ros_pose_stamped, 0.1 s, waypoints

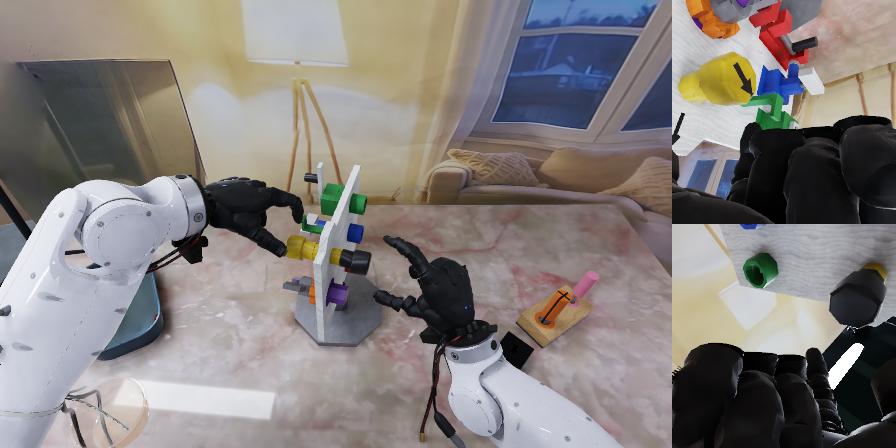R 448 -95 266, 26 96 2, -71 20 -68, 59, tips -33 -114 184, -29 -190 189, -18 -134 104, -4 -136 98, 14 -135 95. L 486 74 298, -25 -76 -60, 97 -24 -10, 59, tips -11 114 200, -5 191 189, 1 131 108, 14 131 99, 30 132 94. Camera 91 -13 720, 71 0 -71, 1 -100 0
right_pose: {position: {x: 0.4485, y: -0.0949, z: 0.2665}, orientation: {x: -0.600, y: 0.365, z: 0.197, w: 0.685}}
right_gripper: {position: 0.0592}
right_thumb: {thumb_x: -0.0327, thumb_y: -0.1142, thumb_z: 0.1838}
right_index: {index_x: -0.0286, index_y: -0.1895, index_z: 0.1892}
right_middle: {middle_x: -0.0178, middle_y: -0.1342, middle_z: 0.1043}
right_ring: {ring_x: -0.0040, ring_y: -0.1360, ring_z: 0.0980}
right_little: {little_x: 0.0136, little_y: -0.1346, little_z: 0.0952}
left_pose: {position: {x: 0.4861, y: 0.0742, z: 0.2976}, orientation: {x: 0.691, y: 0.570, z: -0.375, w: 0.240}}
left_gripper: {position: 0.0587}
left_thumb: {thumb_x: -0.0113, thumb_y: 0.1142, thumb_z: 0.2005}
left_index: {index_x: -0.0045, index_y: 0.1906, index_z: 0.1895}
left_middle: {middle_x: 0.0008, middle_y: 0.1307, middle_z: 0.1083}
left_ring: {ring_x: 0.0139, ring_y: 0.1308, ring_z: 0.0987}
left_little: {little_x: 0.0301, little_y: 0.1317, little_z: 0.0941}

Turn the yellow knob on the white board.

right_pose: {position: {x: 0.4483, y: -0.0950, z: 0.2662}, orientation: {x: -0.598, y: 0.364, z: 0.197, w: 0.686}}
right_gripper: {position: 0.0603}
right_thumb: {thumb_x: -0.0322, thumb_y: -0.1145, thumb_z: 0.1838}
right_index: {index_x: -0.0281, index_y: -0.1891, index_z: 0.1891}
right_little: {little_x: 0.0136, little_y: -0.1346, little_z: 0.0953}
left_pose: {position: {x: 0.4930, y: 0.0758, z: 0.2973}, orientation: {x: 0.655, y: 0.564, z: -0.453, w: 0.218}}
left_gripper: {position: 0.0606}
left_thumb: {thumb_x: -0.0109, thumb_y: 0.1143, thumb_z: 0.2005}
left_index: {index_x: -0.0043, index_y: 0.1903, index_z: 0.1894}
